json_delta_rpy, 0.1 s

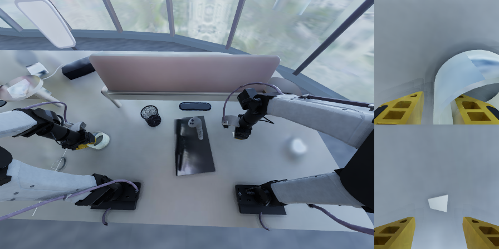R 284 -257 49, 1 -2 -100, 97 -23 1, 49. L 206 520 27, 0 -2 -100, 50 -87 1, 27. Camera 57 1 560, 45 1 -89, 2 -100 0

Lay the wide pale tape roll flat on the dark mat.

{"right": {"position": {"x": -0.5, "y": -0.3, "z": -5.1}, "grip": 0.49}, "left": {"grip": 0.19}}
